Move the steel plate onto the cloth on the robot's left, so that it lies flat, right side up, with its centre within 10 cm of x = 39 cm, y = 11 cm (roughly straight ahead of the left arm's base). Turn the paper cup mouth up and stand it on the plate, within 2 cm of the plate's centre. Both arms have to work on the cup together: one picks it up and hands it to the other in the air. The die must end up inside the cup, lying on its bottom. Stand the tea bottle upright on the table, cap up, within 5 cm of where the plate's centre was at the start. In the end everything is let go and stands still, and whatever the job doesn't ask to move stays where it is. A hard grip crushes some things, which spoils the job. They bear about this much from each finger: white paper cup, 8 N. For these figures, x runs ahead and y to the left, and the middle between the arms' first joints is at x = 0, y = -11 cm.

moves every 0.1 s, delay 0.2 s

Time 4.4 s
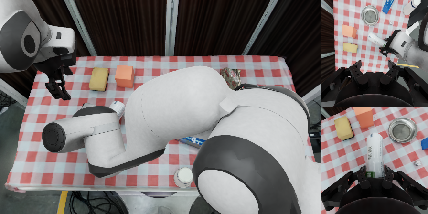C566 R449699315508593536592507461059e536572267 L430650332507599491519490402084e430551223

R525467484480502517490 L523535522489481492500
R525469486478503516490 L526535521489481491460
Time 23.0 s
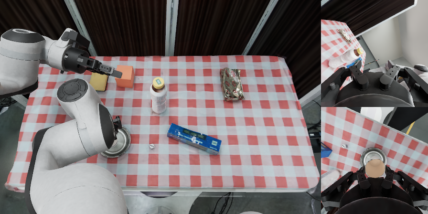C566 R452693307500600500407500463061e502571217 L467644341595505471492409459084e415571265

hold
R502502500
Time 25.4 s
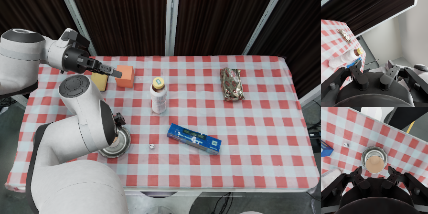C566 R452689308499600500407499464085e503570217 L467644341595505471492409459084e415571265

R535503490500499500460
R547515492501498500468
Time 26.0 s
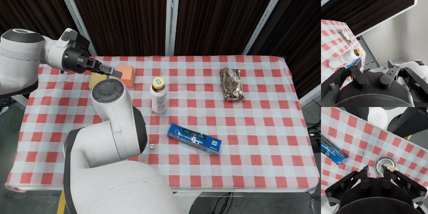C566 R474690303499600499408499461042e517560215 L467644341595505471492409459084e415571265

R528516499
R516510499
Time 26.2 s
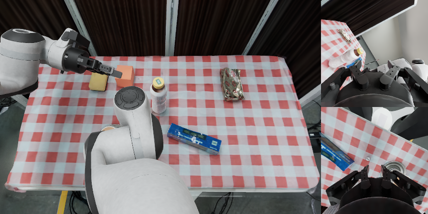C566 R485695302500600499409500458040e518560217 L467644341595505471492409459084e415571265

R504503499
hold
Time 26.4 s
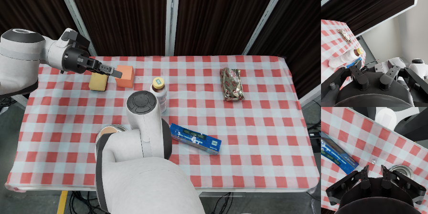C566 R491699302500600500410500457040e518560218 L467644341595505471492409459084e415571265

hold
hold
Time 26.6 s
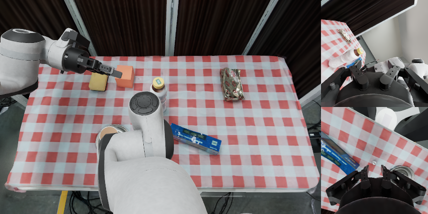C566 R491699302500600500410500457040e519559219 L467644341595505471492409459084e415571265

R500513500
R500526500
R503531502
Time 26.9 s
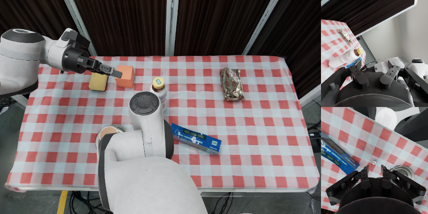C566 R491699302500600500410500457040e518560219 L467644341595505471492409459084e415571265

R501526503
R497516502500499500474
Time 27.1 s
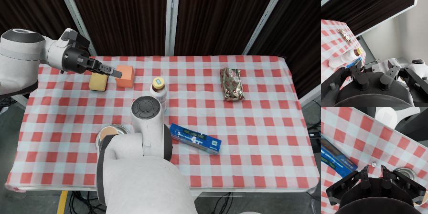C566 R492705301500600500410500457040e514562221 L467644341595505471492409459084e415571265

R500511502500499500474
R500505502500500500477
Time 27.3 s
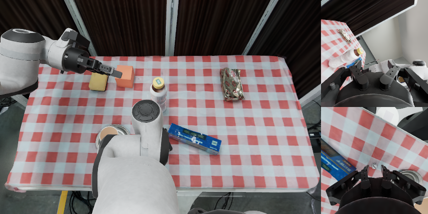C566 R492710302500600500410500457039e510565223 L467644341595505471492409459084e415571265

R500502501500500500486
hold
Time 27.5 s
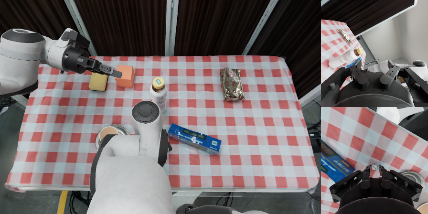C566 R491712302500600500410500456023e508566224 L467644341595505471492409459084e415571265

hold
hold
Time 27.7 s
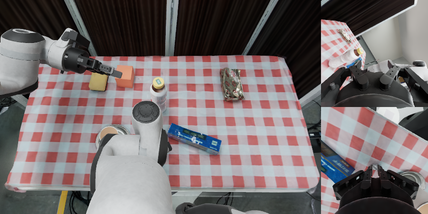C566 R491712302500600500410500456016e508566224 L467644341595505471492409459084e415571265

R501492500
R500483500
R485467500
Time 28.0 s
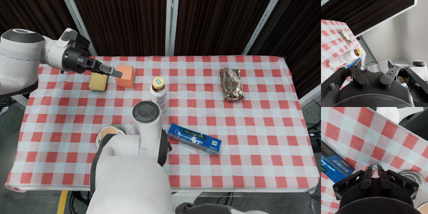C566 R491711302500600500410500456016e508566223 L467644341595505471492409459084e415571265

R472459501
R458455504
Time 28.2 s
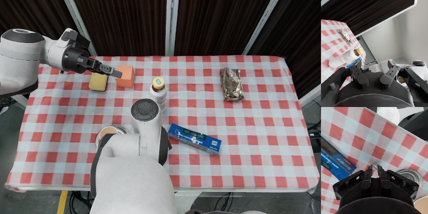C566 R489705302500600500410500456016e512564220 L467644341595505471492409459084e415571265

R455457505
R451463507
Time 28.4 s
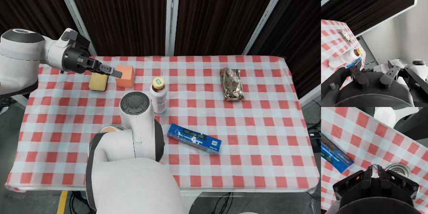C566 R483698303499600500410500456016e514562218 L467644341595505471492409459084e415571265

R449468508
R454484508
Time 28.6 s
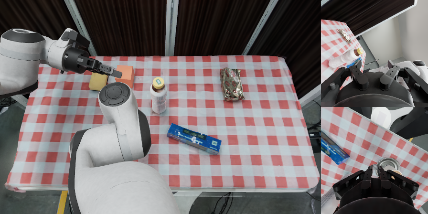C566 R472689304499600500410499456016e514562215 L467644341595505471492409459084e415571265

R459496509
R479509507
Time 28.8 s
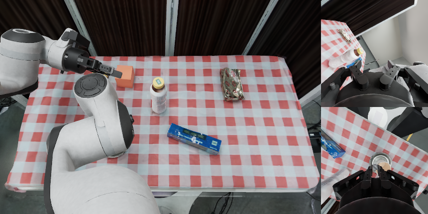C566 R461683305500600500410500456016e511564213 L467644341595505471492409459084e415571265

R492513504
R500509500
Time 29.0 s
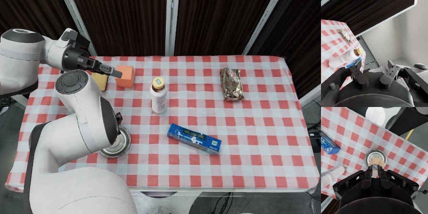C566 R454684307501600500410501456016e506567213 L467644341595505471492409459084e415571265

R500503501
hold
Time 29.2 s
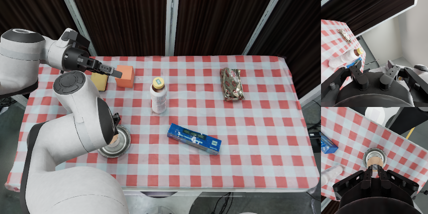C566 R453686307501600500410501456016e503569214 L467644341595505471492409459084e415571265

hold
hold
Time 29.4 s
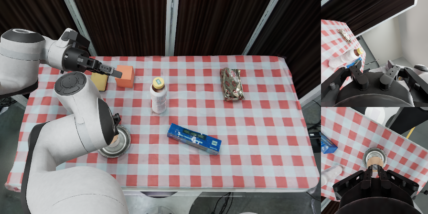C566 R453686307501600500410501456016e503570214 L467644341595505471492409459084e415571265

hold
R500510499
R500522498
R500528499
R499524500
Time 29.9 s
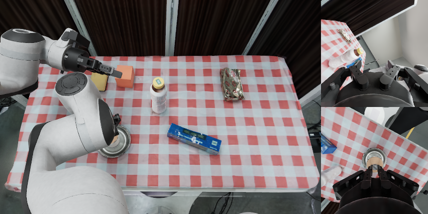C566 R453689306500600499410500456016e502570214 L467644341595505471492409459084e415571265

R498514501
R499509502
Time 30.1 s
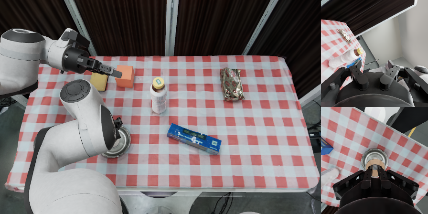C566 R453696306501600500410501456016e499573214 L467644341595505471492409459084e415571265

R499505502500500500504
R499503500
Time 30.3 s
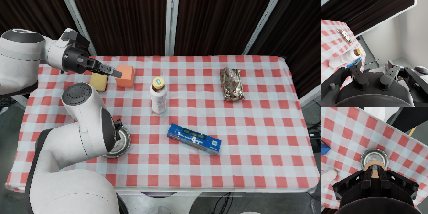C566 R453697306500600500410500456016e498574215 L467644341595505471492409459084e415571265

hold
hold
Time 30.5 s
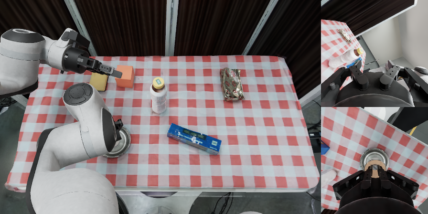C566 R453698306501600500410500456018e497575215 L467644341595505471492409459084e415571265

hold
hold
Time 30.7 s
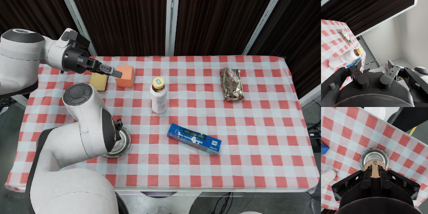C566 R453698306500600500410500456020e497575215 L467644341595505471492409459084e415571265

hold
R500490500
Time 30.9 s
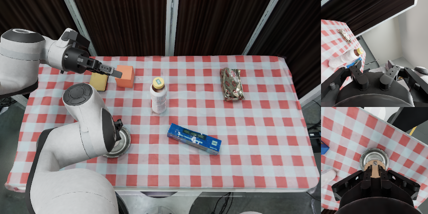C566 R453698306500600500410500456020e497575215 L467644341595505471492409459084e415571265

R500479500
R501461499
R502453498
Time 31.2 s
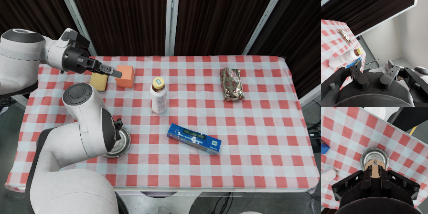C566 R452696307500600500410500456020e498574214 L467644341595505471492409459084e415571265

R506464497499501500540
R509479496500501500540
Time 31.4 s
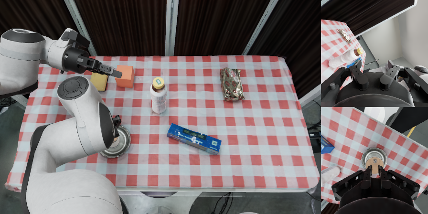C566 R452688307500600500410500456020e502571213 L467644341595505471492409459084e415571265

R508494498500500499540
R503498498500500499540
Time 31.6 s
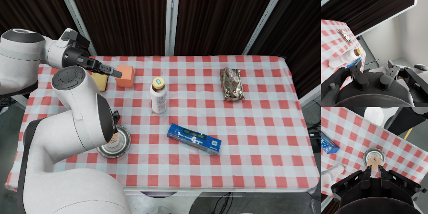C566 R453681307499600500410499457027e506568212 L467644341595505471492409459084e415571265

R500499499500500500540
R501500500500500500535
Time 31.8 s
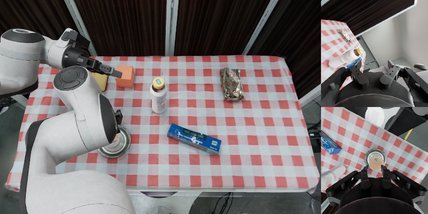C566 R454680306500600500410500457050e507567211 L467644341595505471492409459084e415571265

R501500500500500500526
R500499499500500500516
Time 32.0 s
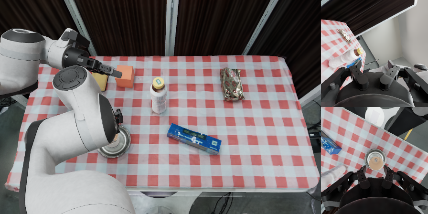C566 R454680306500600500410500457064e507567211 L467644341595505471492409459084e415571265

R500499500500500500507
hold
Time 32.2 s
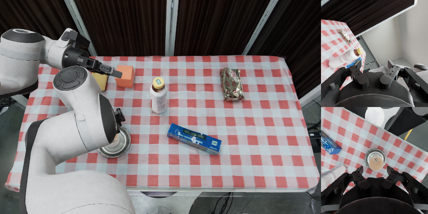C566 R455680306500600500410500457081e507567211 L467644341595505471492409459084e415571265

hold
hold
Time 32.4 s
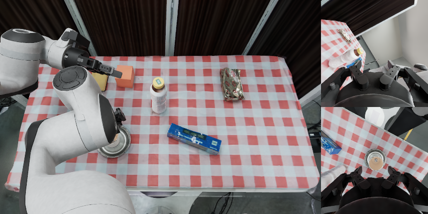C566 R454680306500600500410500457085e507567211 L467644341595505471492409459084e415571265

hold
hold
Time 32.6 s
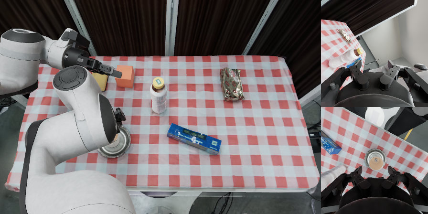C566 R454680306500600500410500457085e507567211 L467644341595505471492409459084e415571265

hold
hold
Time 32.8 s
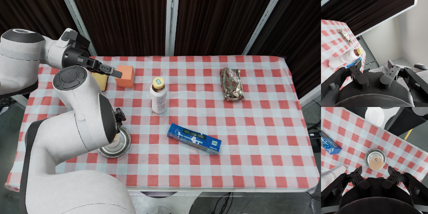C566 R454680306500600500410500457085e507567211 L467644341595505471492409459084e415571265

hold
hold
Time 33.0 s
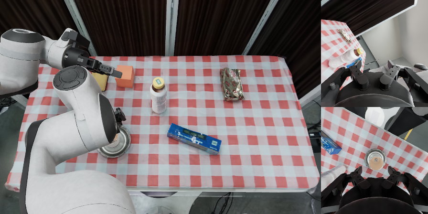C566 R455680306500600500410500457085e507567211 L467644341595505471492409459084e415571265

hold
hold
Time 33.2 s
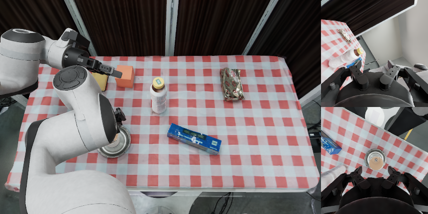C566 R455680306500600500410500457085e507567211 L467644341595505471492409459084e415571265

hold
hold
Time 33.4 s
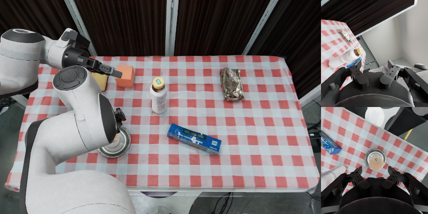C566 R455680306500600500410500457085e507567211 L467644341595505471492409459084e415571265

done
